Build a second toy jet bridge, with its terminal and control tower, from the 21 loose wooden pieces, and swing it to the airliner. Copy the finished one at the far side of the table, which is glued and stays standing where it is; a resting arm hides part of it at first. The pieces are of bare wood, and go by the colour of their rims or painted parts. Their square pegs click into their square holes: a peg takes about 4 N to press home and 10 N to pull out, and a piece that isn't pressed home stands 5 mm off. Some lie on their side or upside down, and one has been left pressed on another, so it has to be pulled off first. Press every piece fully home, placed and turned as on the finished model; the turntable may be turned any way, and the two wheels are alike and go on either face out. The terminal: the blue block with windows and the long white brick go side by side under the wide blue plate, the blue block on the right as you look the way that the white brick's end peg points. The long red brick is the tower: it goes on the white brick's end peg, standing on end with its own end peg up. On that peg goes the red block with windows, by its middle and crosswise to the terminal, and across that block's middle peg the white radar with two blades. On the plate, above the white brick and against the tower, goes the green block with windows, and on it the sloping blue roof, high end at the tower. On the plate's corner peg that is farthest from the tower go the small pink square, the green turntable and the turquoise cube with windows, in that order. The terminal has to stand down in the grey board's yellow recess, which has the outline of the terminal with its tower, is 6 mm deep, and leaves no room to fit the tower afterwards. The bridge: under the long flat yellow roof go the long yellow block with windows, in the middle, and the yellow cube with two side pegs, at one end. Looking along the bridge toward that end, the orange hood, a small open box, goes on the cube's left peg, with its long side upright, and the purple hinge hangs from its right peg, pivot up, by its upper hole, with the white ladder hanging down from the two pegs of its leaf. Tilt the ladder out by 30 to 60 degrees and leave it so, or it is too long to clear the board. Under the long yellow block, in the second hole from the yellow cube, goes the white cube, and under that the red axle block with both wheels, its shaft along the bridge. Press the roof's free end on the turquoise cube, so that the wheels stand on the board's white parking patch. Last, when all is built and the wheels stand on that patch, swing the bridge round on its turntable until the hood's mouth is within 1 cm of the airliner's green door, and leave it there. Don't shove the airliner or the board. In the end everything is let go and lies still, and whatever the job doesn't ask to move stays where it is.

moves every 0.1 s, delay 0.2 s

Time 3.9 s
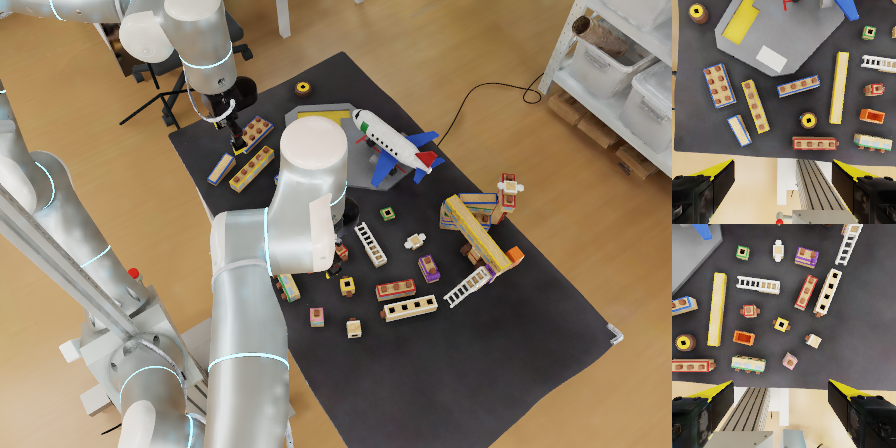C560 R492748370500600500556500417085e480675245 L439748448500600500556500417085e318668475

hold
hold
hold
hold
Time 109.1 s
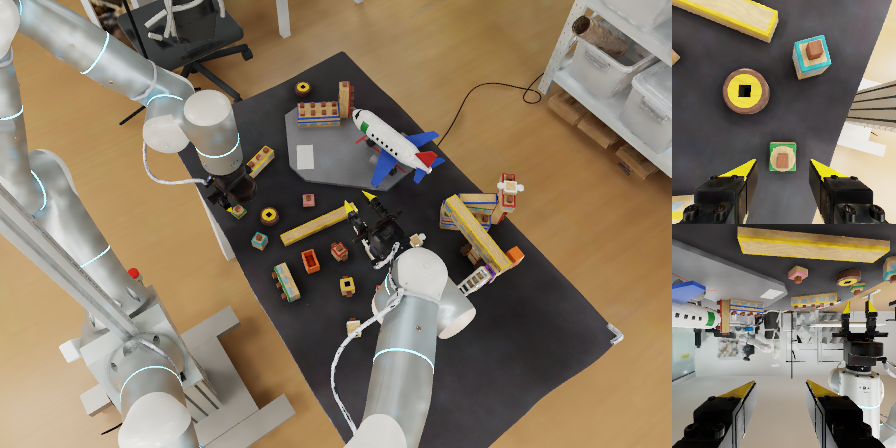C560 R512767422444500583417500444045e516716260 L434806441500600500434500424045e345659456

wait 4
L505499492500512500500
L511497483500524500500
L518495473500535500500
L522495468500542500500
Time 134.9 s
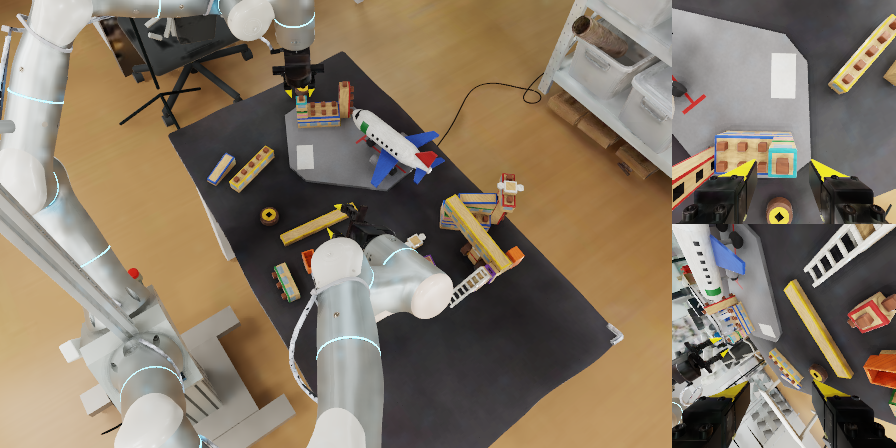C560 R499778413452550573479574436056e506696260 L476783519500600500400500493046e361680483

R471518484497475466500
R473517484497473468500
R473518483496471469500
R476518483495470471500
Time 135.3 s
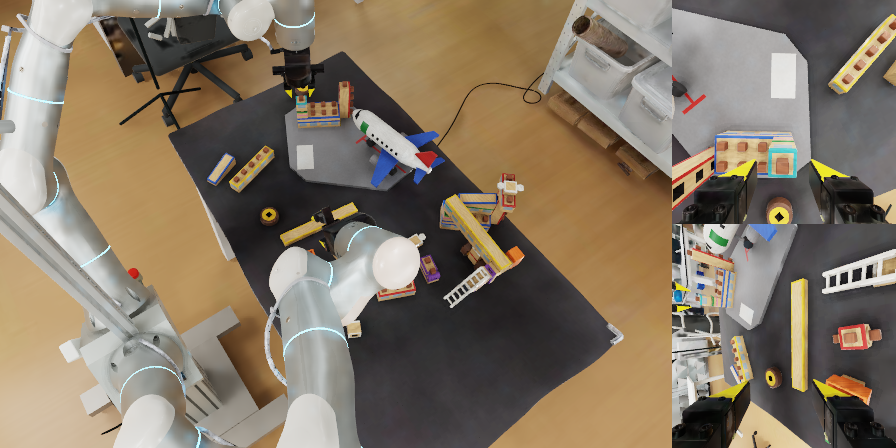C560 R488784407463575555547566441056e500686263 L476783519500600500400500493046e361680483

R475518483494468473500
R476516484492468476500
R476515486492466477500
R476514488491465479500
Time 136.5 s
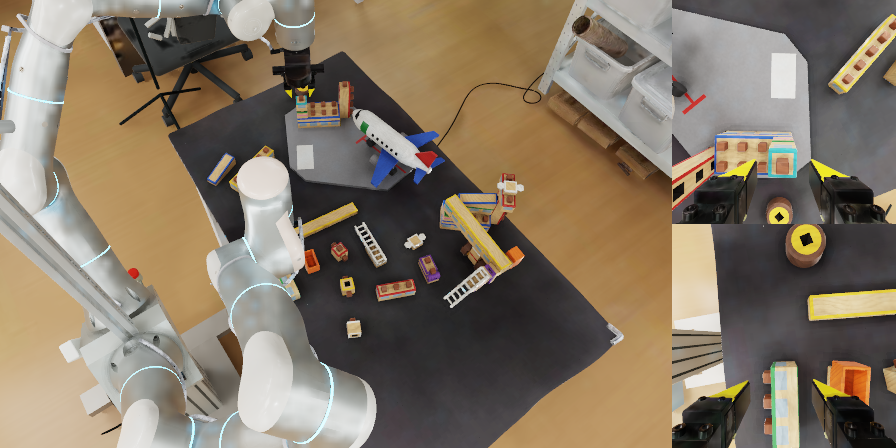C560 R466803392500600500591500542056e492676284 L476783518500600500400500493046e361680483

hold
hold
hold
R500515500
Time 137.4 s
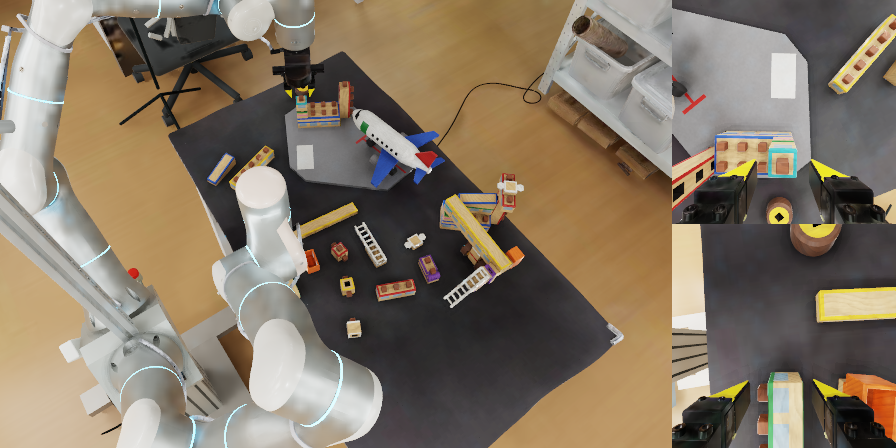C560 R466811393500600501590499543056e494679290 L476783518500600500400500493046e361680483

R500505498499501500460
R500502499499501500460
R500501500500500500460
R500501500500500500460e503503498
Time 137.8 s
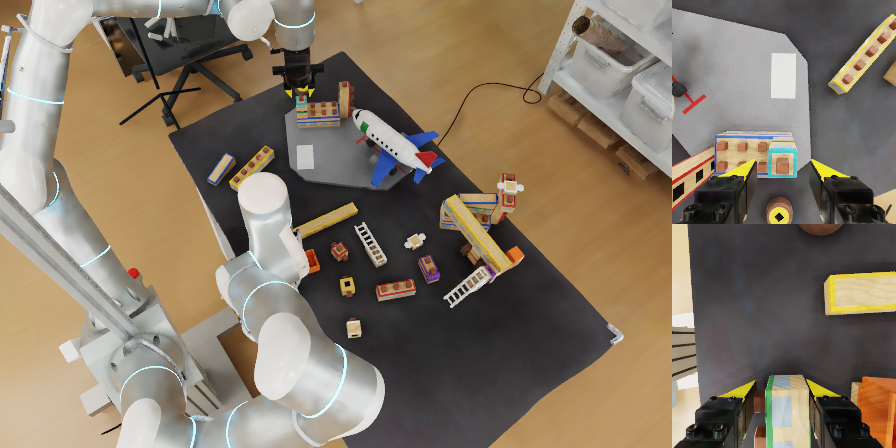C560 R466815392500600500591500542043e495681292 L476783518500600500400500493046e361680483

R500500500500500501460
hold
hold
hold
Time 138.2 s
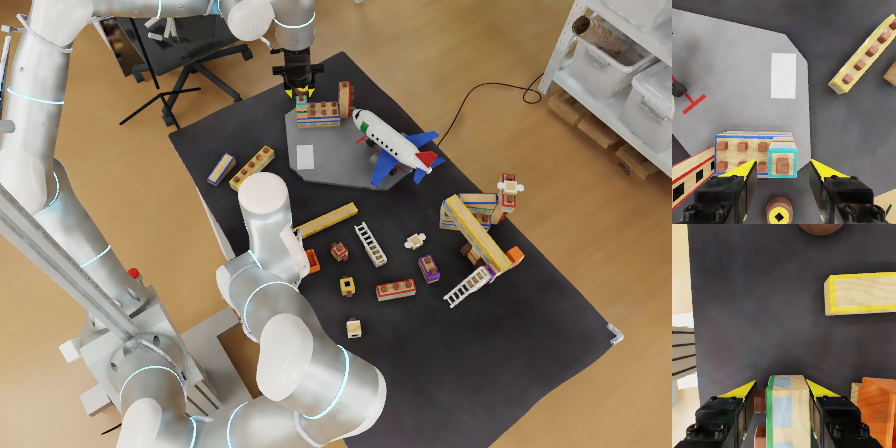C560 R466815392500600500591500542043e496681292 L476783518500600500400500493046e361680483

hold
R500483499 L498499495498495500500
R500466499 L496497489496489499500
R500456518505510504490 L495496487495488499500
R499456533509520508490 L494496487495488499500
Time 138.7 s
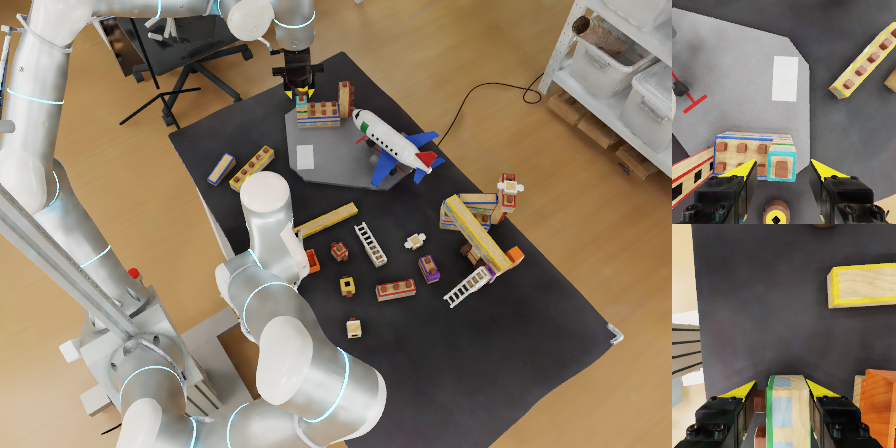C560 R466811390499600497591503541043e496680290 L476783516500600497401500485046e360679483

R502466542509527512490 L490493475491476500500
R502473546509531516490 L485491463486465501500
R503479547506533519490 L482489458484463503500
R503481545504533520490 L481489458484463504500
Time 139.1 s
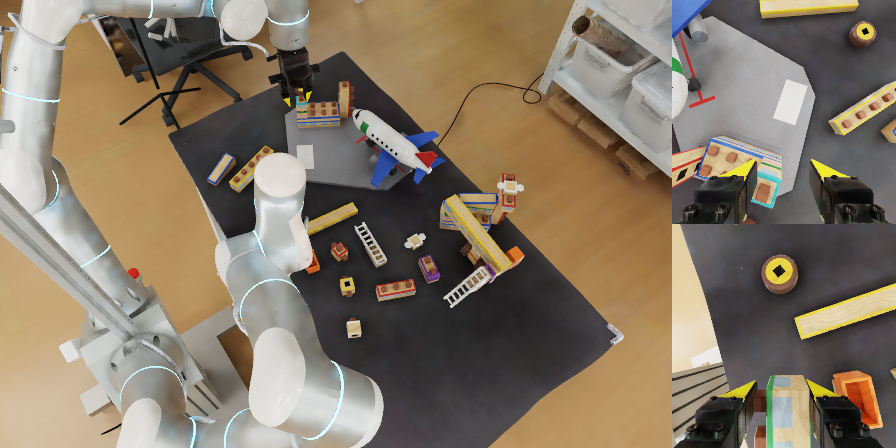C560 R464798404483598512598516506043e495680287 L473780505504599484413495451046e355677483

R503480547503531521490 L481489458484464506500
R502480547502530522490 L480490457482465508500
R502480547499530524490 L481490457482466510500
R501480547498529525490 L480491457481466512500
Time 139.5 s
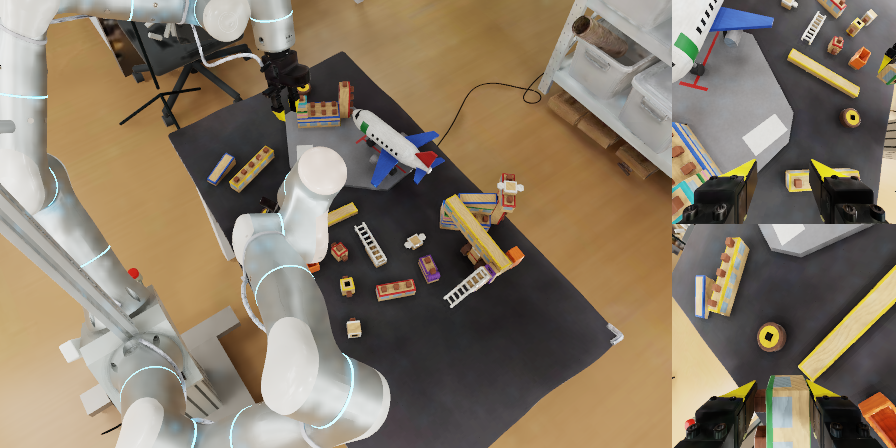C560 R464791421463589527581545462043e499684291 L467775488510593464454472416046e345674482

R502478549497527526490 L481490456481467514500
R502478548496526527490 L480491456480468516500
R503482539496520523490 L481491456480470518500
R503486530497514517490 L481491456479471519500
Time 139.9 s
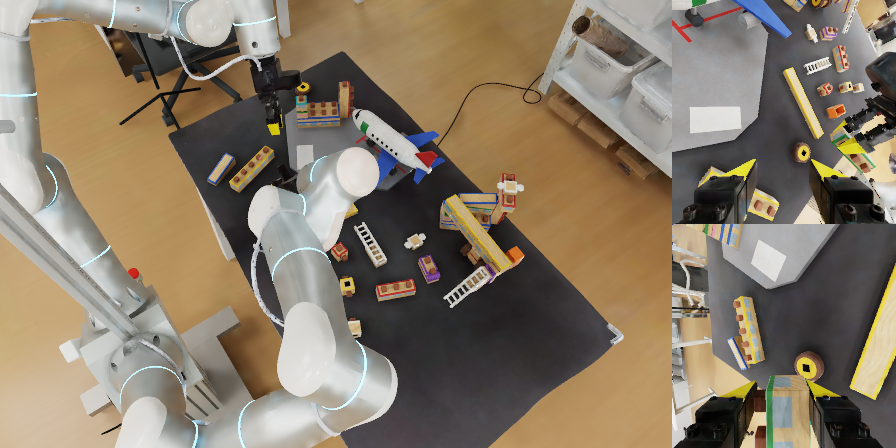C560 R464785436448576538544563436043e502690297 L462771473515584447501447416046e338672481

R502491517499507509490 L482491455479473520500
R501495507 L481493454479474521500
R500497502 L490507462488486512500
R501498501 L497520468497498503500
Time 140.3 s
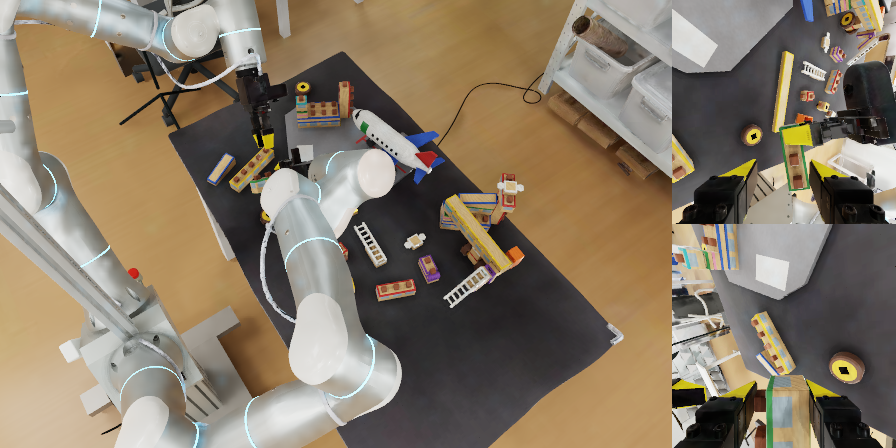C560 R465781446440567545519566427043e505695302 L456766453520568429557433452046e331670480

R501498501 L500515480
R501498501 L498507489
hold
hold
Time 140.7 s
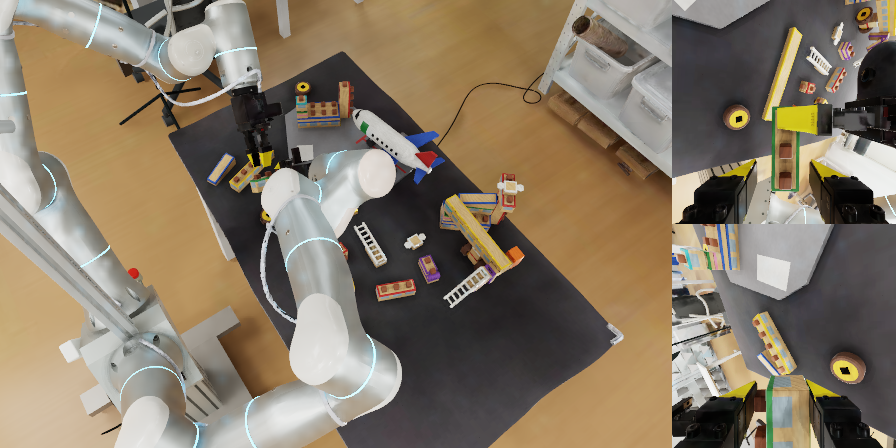C560 R465781446440566545519566428043e505695302 L455771445520566428560433455046e331670479

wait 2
L506510491
L512520480499501500500
L508523473
L503522475
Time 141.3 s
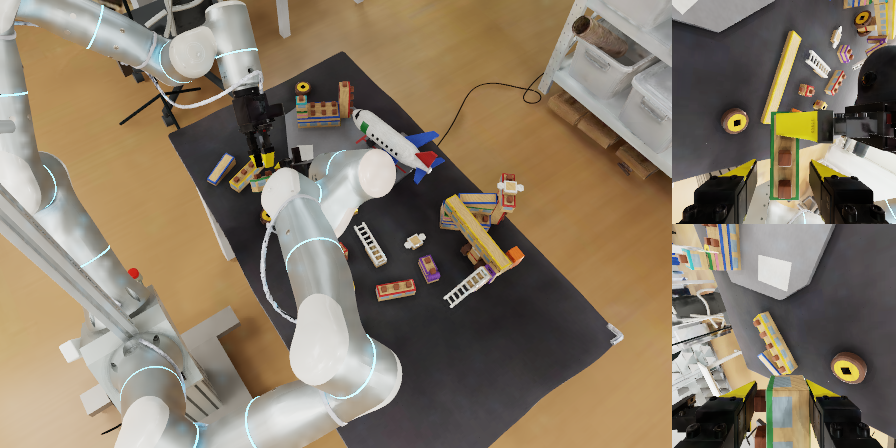C560 R465780446440566545519567428043e505695302 L458774443521566428559433455046e333671480

L501514484
L499508491
L500503497500500500460
L500501499500500500460
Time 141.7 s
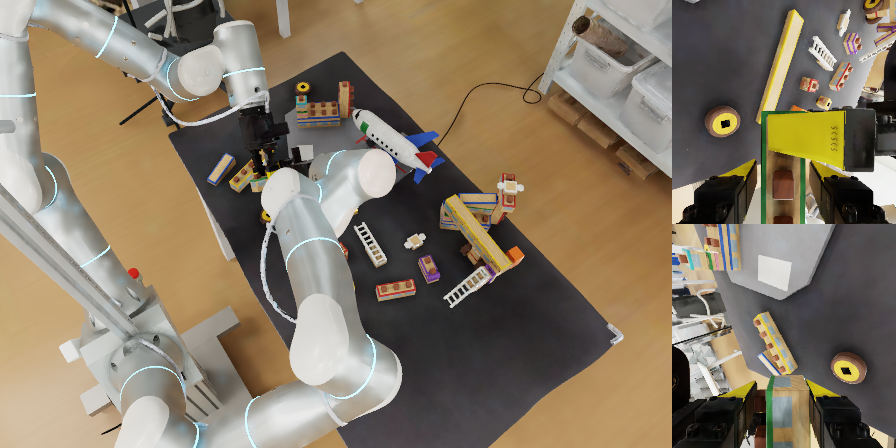C560 R465780446440566545519567428043e505695302 L459779437519566427559433455046e339671480

L500501499500500500468
L500500499500500500469
L500500499500500500469
L500500499500500500469
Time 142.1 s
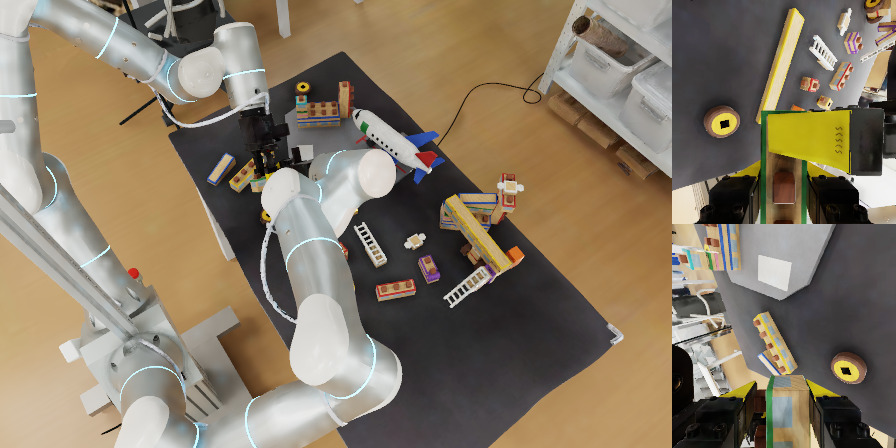C560 R465780446440566545519567428043e505695302 L459780436519566427559433455031e339671480

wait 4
R499500500500500500516
R499500500500500500516
R499500501500500500514
R500500500
hold
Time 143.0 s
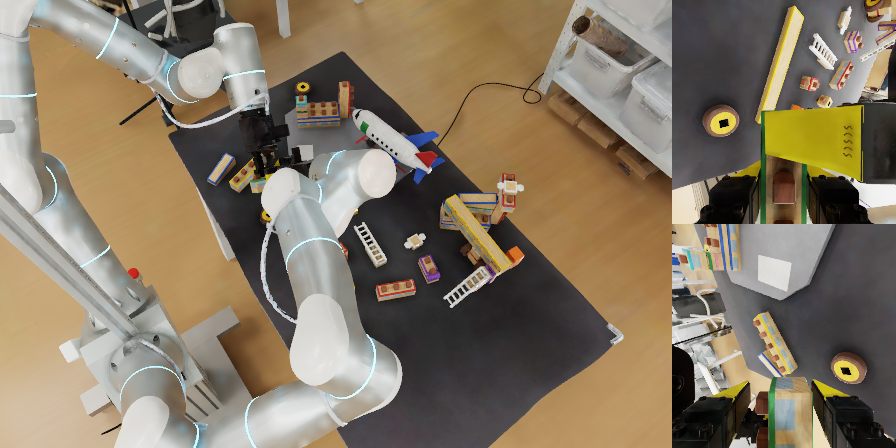C560 R465780446440566545519567428057e505695301 L459780436519566427559433455031e339671480

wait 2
R506494496
R512487491
R517481489
R519480489
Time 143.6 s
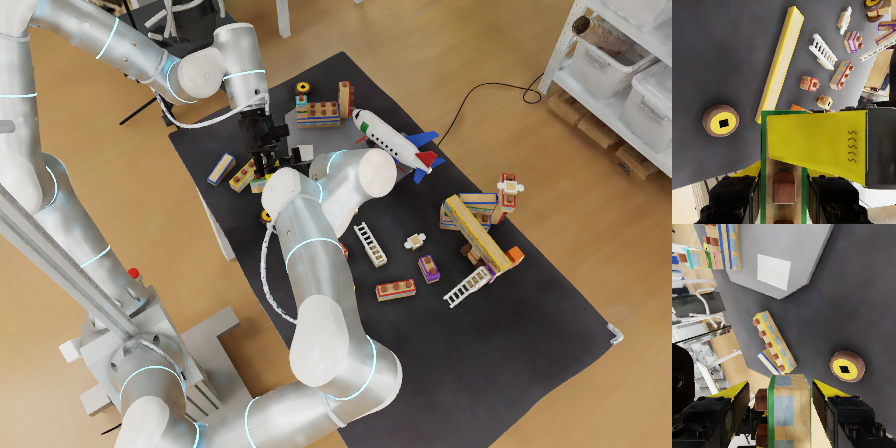C560 R466779444440566545519566428057e505694299 L459779436519566427559433455031e339671480

R519482489
R519482489
R513489493
R507495498
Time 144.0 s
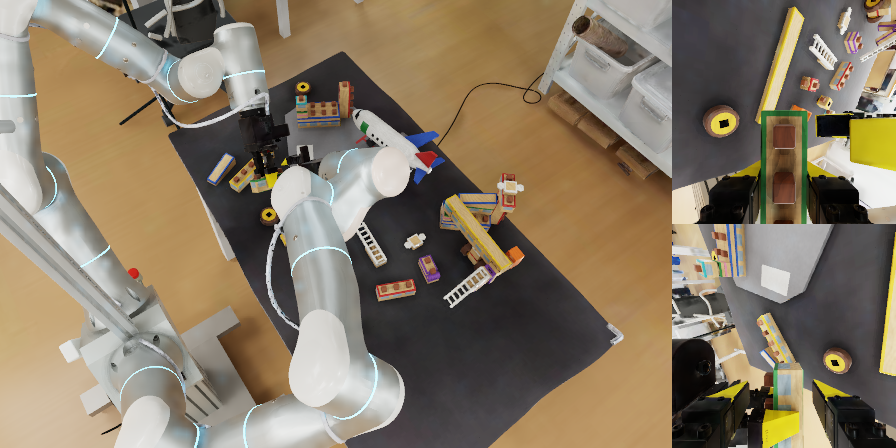C560 R471773440440566545519566428057e505693294 L459780436519566427559433455031e339671480

R502500499
hold
hold
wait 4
R510500485 L490500515
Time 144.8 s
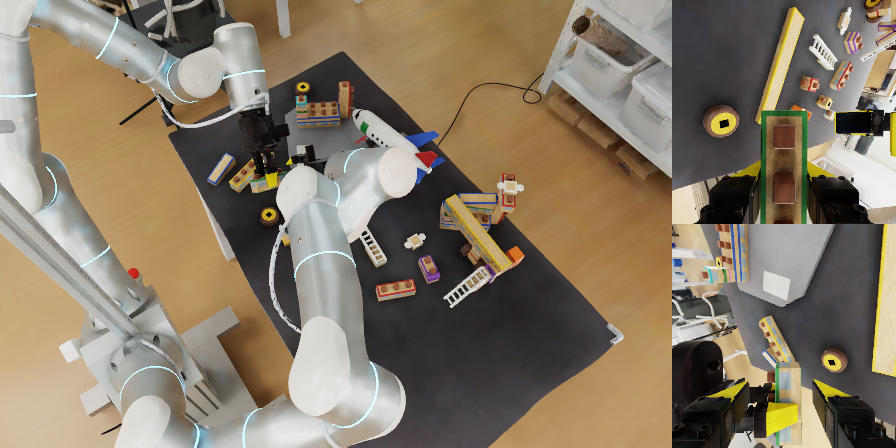C560 R474770439440566545519567428057e505692289 L459780436519566427559433455031e338671480

R519500470 L480500529
R534498454495500492500 L484509537510505496490
R541496446491499484500 L491517535519511492490
R543490444489497478500 L499519523524517491490
R542489443487497476500 L502521517526520491490
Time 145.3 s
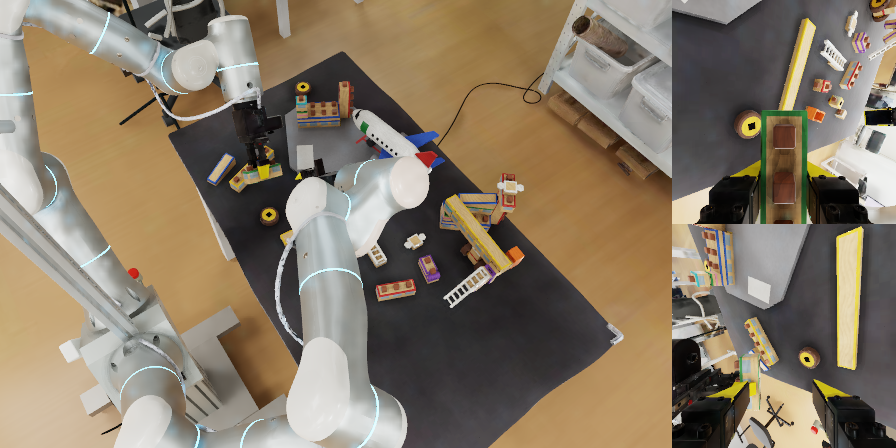C560 R482771426444572541525561425057e504690281 L453783446517572433553436445031e335671480

R542490444486496476500 L504522514527523493490
R541490444486496477500 L503523513526524495490
R541490444486496477500 L504523514526525497490
R540490444486496477500 L503524513525526499490
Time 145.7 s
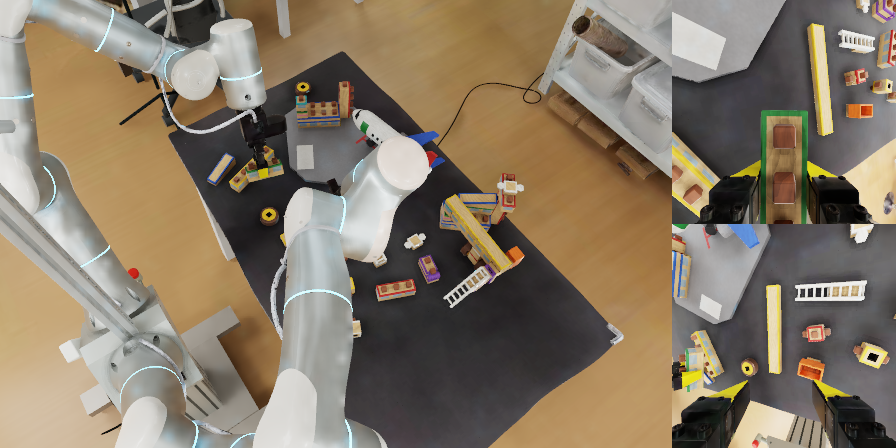C560 R499769403469593522545534418057e496681269 L453792455510591460525458412031e339669477

R531492456489497482500 L504524513524526502490
R522495467491498487500 L504525513523525504490
R511498482495499493500 L504529506514515503490
R502499495 L503533498505505501490
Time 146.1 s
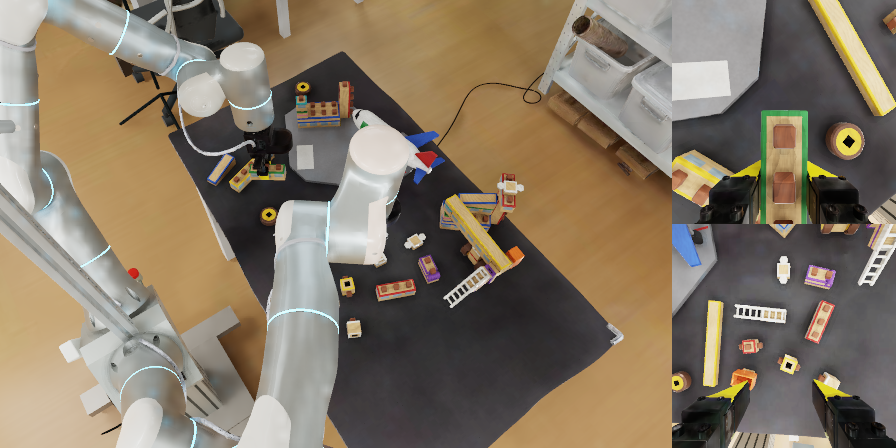C560 R514765382498600501556502417057e490677260 L453803463501600496485496401031e350668472

R501500499 L497525499
L493514500
L497504500
hold
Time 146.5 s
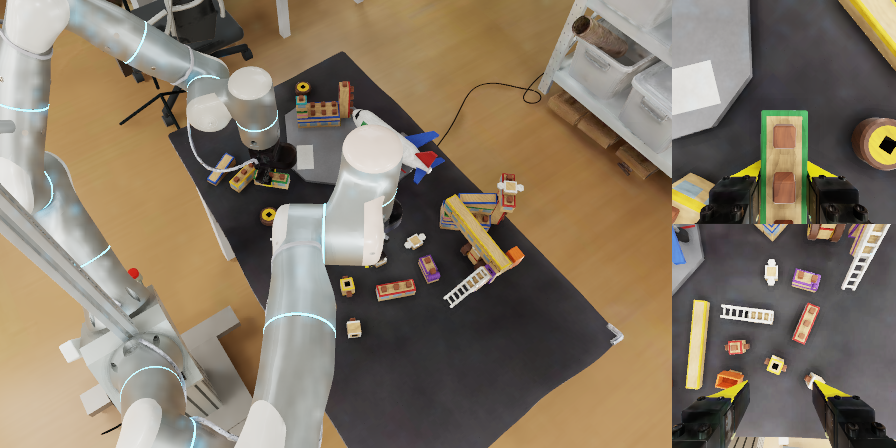C560 R515765381500600500556500417057e489676259 L454811463501600500481500402031e358669469

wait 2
L499510500
L499519500
L497518499
L496512498
